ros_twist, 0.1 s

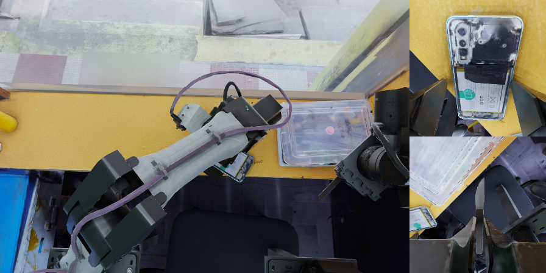R 214 -271 162, 23 -24 -94, -71 -70 1, 10. L 274 -34 18, 13 28 -95, 86 -50 -3, 87. Camera 130 -2 703, 27 1 -96, 3 -100 0

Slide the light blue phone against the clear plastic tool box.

right_twist: {linear: {x: 0.000, y: 0.000, z: 0.000}, angular: {x: 0.00, y: 0.00, z: 0.00}}
right_gripper: {position: 0.000}
left_twist: {linear: {x: 0.005, y: -0.002, z: -0.008}, angular: {x: -0.02, y: -0.07, z: 0.07}}
left_gripper: {position: 0.064}
